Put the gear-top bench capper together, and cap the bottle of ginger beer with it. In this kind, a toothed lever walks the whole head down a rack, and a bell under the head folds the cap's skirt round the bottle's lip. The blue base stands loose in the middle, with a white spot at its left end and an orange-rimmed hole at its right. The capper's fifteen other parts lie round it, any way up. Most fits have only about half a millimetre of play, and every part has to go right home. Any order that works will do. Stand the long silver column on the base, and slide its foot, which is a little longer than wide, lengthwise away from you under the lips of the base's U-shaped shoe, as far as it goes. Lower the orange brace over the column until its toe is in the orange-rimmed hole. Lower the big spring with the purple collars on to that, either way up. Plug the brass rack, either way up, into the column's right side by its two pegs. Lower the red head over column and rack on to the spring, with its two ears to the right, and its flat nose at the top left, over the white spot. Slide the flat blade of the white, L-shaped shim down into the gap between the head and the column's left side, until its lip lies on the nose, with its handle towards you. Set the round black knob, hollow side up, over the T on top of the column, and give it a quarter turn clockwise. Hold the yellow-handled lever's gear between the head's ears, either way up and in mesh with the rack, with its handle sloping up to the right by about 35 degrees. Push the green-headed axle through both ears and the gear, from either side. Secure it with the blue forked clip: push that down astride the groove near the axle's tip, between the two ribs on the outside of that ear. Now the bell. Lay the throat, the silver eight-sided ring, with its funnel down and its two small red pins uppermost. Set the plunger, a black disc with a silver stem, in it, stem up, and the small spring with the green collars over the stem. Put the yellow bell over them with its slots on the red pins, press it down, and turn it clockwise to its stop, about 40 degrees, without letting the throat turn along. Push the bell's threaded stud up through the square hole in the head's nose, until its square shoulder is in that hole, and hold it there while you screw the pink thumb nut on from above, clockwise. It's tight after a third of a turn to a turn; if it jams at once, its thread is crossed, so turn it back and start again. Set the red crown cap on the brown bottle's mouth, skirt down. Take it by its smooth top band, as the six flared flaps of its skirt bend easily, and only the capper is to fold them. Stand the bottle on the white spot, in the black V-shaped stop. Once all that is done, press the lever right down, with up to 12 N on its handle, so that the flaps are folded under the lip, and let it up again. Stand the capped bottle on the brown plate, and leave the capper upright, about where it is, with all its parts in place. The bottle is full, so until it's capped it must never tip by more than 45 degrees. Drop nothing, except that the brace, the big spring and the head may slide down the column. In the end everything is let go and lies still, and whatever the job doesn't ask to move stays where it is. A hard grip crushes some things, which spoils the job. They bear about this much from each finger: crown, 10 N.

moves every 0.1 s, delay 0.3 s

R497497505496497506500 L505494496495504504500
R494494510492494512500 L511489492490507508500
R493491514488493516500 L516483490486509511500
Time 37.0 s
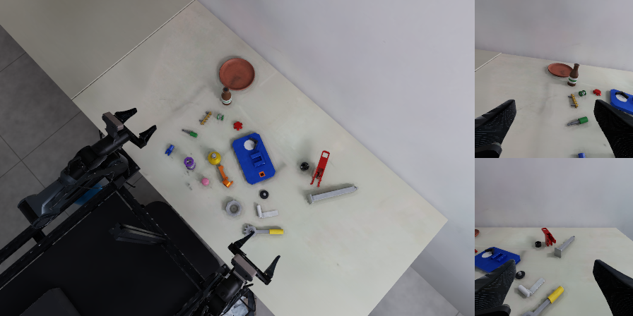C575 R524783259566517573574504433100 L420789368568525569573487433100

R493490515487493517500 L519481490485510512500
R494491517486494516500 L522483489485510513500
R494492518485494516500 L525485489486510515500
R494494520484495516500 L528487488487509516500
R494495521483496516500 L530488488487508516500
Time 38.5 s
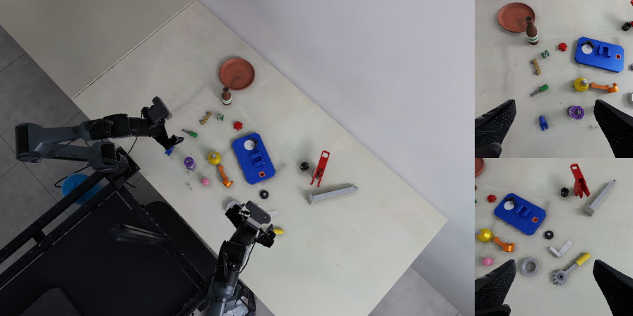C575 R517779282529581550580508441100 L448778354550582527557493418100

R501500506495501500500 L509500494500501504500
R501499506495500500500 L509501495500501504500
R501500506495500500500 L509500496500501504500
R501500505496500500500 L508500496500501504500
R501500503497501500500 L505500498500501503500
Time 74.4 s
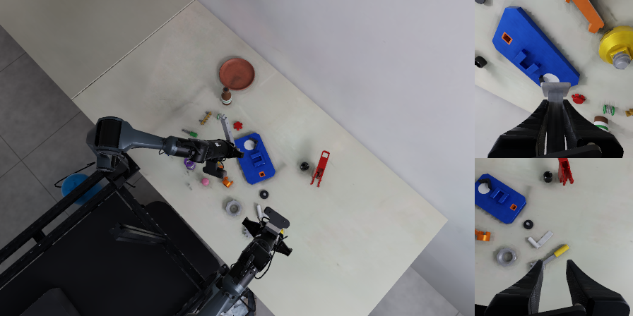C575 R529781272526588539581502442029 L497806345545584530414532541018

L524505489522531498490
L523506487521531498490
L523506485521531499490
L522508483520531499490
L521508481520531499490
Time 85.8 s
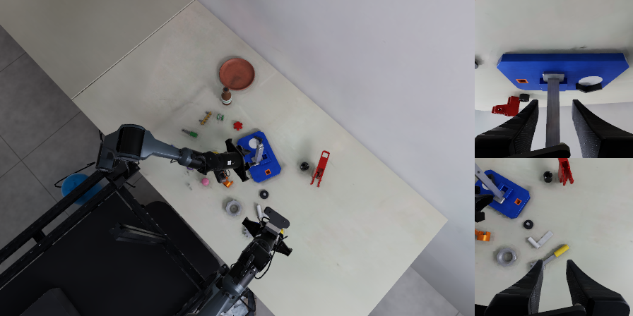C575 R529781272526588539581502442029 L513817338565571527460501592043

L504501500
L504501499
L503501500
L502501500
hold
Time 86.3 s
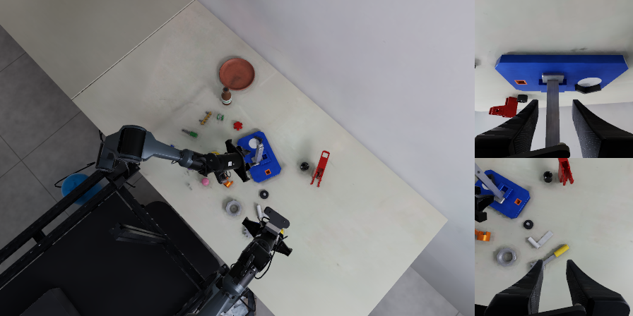C575 R529781272526588539581502442029 L514817338564571529459500591043

hold
hold
hold
L506505502500500500488
L510510504500500500489
L512512505500501500494
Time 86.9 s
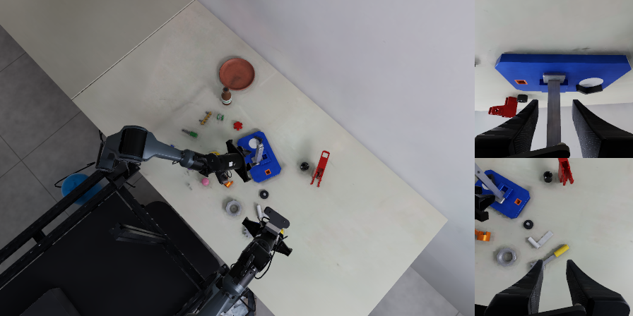C575 R529781272526588539581502442029 L514817338564571529458500591043

L511510505
L508506504
L507504504
L506504503
L506504503
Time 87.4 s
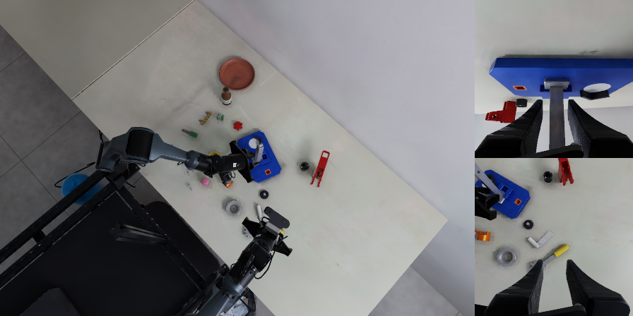C575 R529781272526588539581502442029 L518821338564571529458500591033

L506505503
L507505503
L507505503
L505503502
L503501502
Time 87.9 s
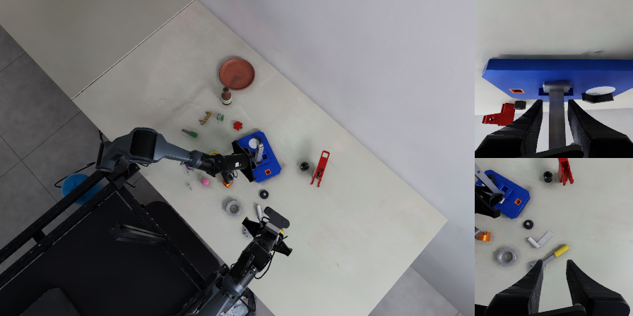C575 R529781272526588539581502442029 L520823339564571529459500591033

L501499502
L501499501
hold
hold
hold
hold
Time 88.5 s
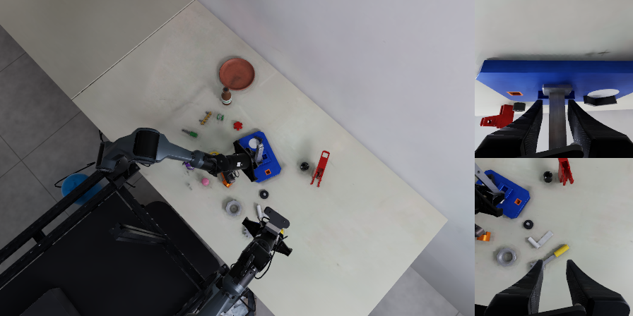C575 R529781272526588539581502442029 L521825340564571529459500591033

hold
L500500500499501500468
L500500500499500500468
L500500500500500500483
L499500500500500500483
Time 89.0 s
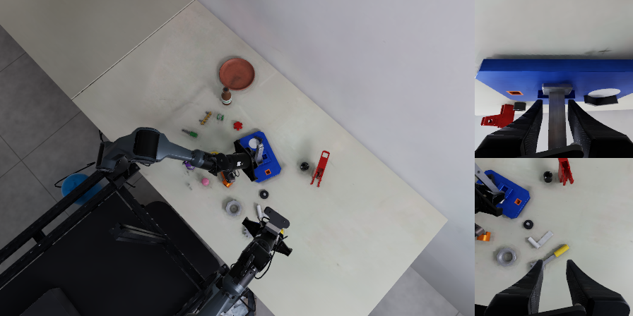C575 R529781272526588539581502442029 L521825340565571528459501591025

L499500499500500500483
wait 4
L503500501
L507499503
L510499505
L513498506
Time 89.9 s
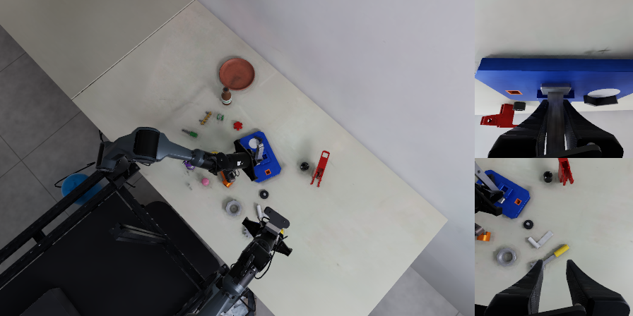C575 R529781272526588539581502442029 L521825340565571528459501591018

L514498506
L514498506
L511498505
L507498503
L504498501
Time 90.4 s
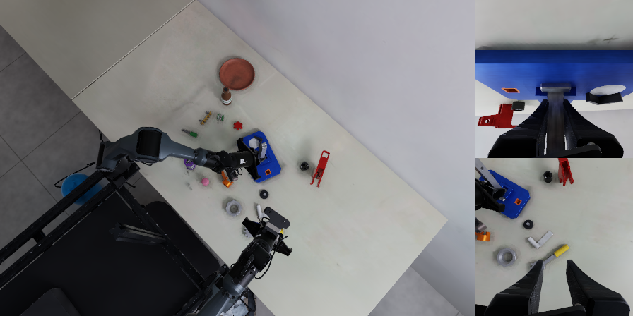C575 R529781272526588539581502442029 L524825342564571528460500592018

L503497500
L503497500500500499514
L503498500500500499510
L503498500500500499507
L503498500
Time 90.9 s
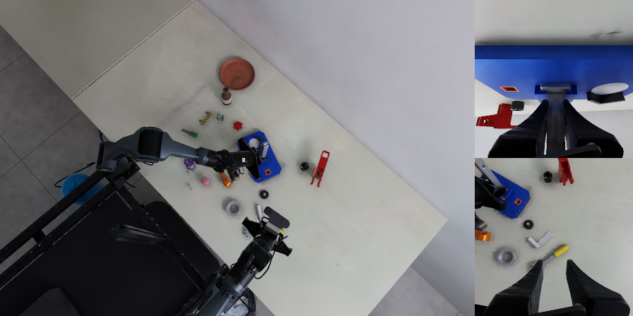C575 R529781272526588539581502442029 L525825342564572528460500592019

L503498500
L502498500
L496491497
L489485494
L483480493
L478480492
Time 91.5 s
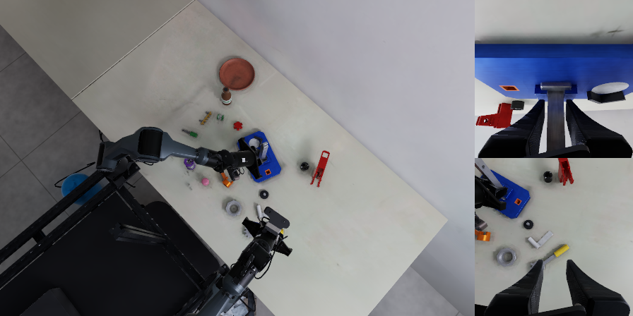C575 R529781272526588539581502442029 L525824342564571528460501592028

L483488494
L489496498
L493502500
L494504501
L494504501
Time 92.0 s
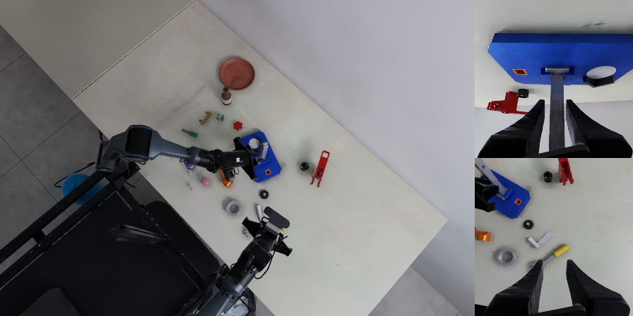C575 R529781272526588539581502442029 L521816340566570527460502592028

L494503501
L495502500
L497501500
hold
hold
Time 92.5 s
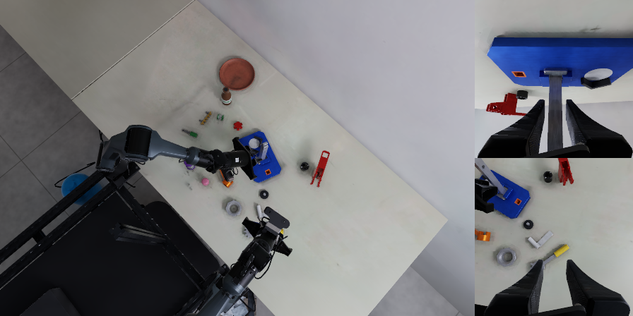C575 R529781272526588539581502442029 L520817340565570528460501592028

hold
L503507502499500502529
L505514504498499505529
L508518505497499506525
L509521505497499507512
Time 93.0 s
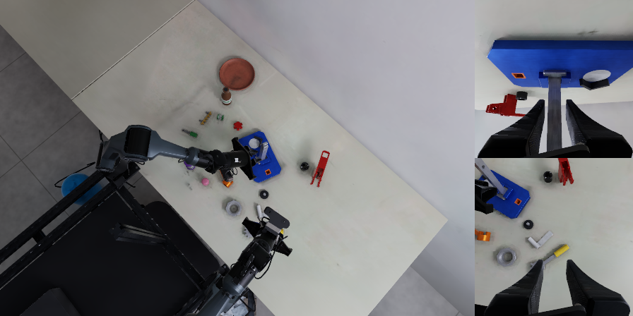C575 R529781272526588539581502442029 L519817340565571528460501592034

L510518507498498505505
L511515507
L512513508
L513512508
L510508508
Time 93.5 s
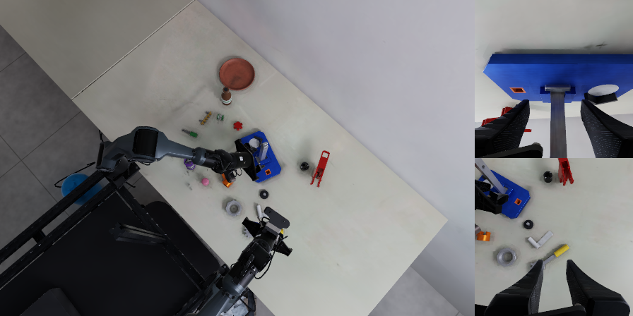C575 R529781272526588539581502442029 L521823339559577526459500591065

L507504506
L505501505500500499494
L504501504500500499494
L504501504500500499488
L503501503500500499488
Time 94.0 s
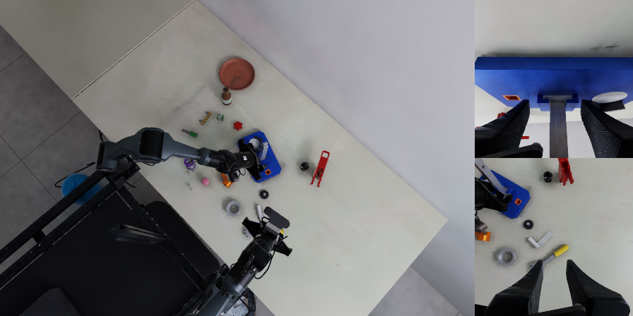C575 R529781272526588539581502442029 L524827341558577526459500591064

L503500502500500499488
L502500500500500499488
L501499500500500500488
L501499500500500500494
L501499501500500500494
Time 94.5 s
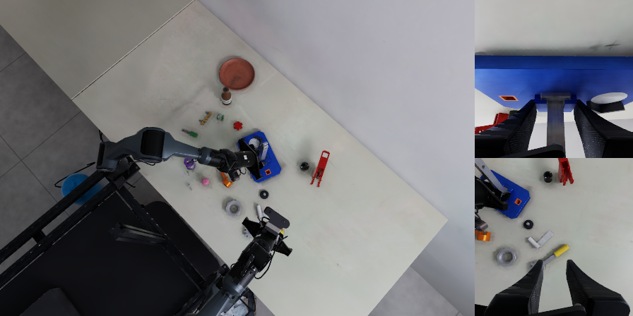C575 R529781272526588539581502442029 L524827342558577527458500591048

L498499498500500500494
L494499495500500500504
L491500493
L488500492
L484500492
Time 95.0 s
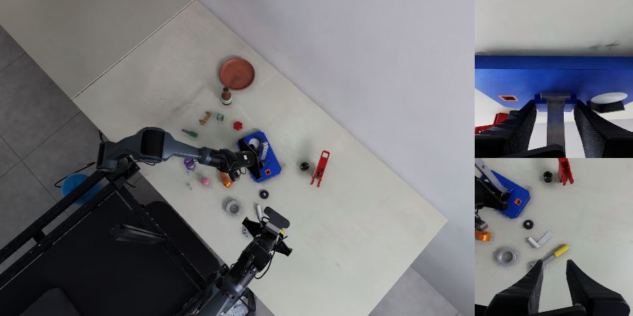C575 R529781272526588539581502442029 L524827342558577527458500591048

L482500492
L485500492
L489500493
L491500493499499501514
L491500493499499501513
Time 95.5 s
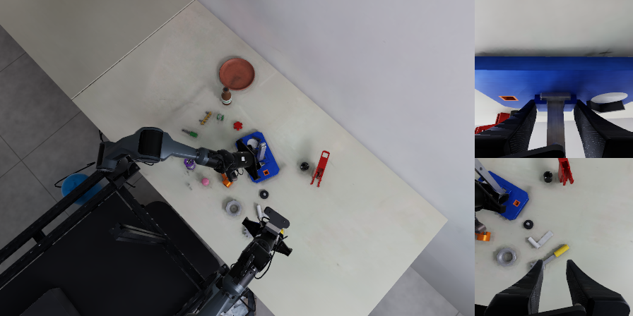C575 R529781272526588539581502442029 L522827341559576527459500591048

L492500494499500501507
L493500495
L496499497
L498500498
L493492496
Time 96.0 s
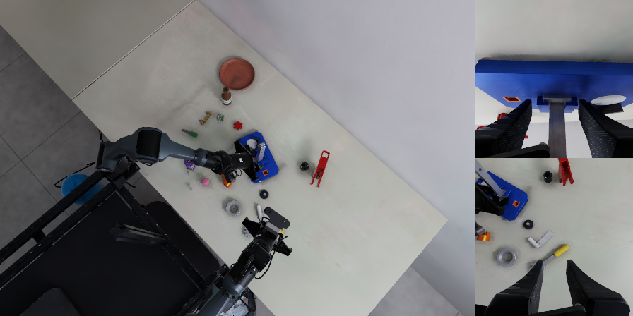C575 R529781272526588539581502442029 L520827340558577526458501591060

L486486495
L483480493
L482478493
L488486495
L494495498
